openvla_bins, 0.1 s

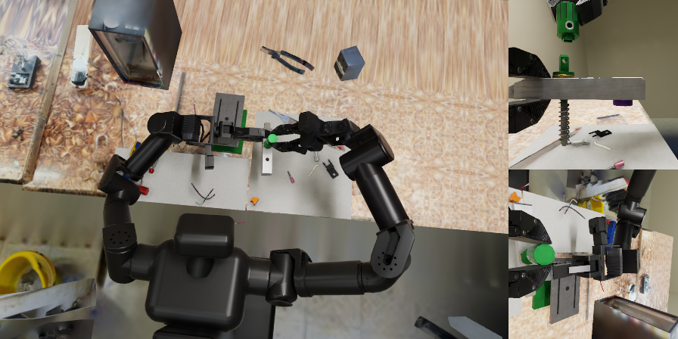R 63 -94 1222, -77 2 64, 14 -97 20, 29. L 39 -113 1329, 99 7 11, -12 20 97, 26. Camera 1445, 0 -28 -96

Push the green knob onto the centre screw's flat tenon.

127 128 129 128 127 129 0 128 129 127 127 128 130 0
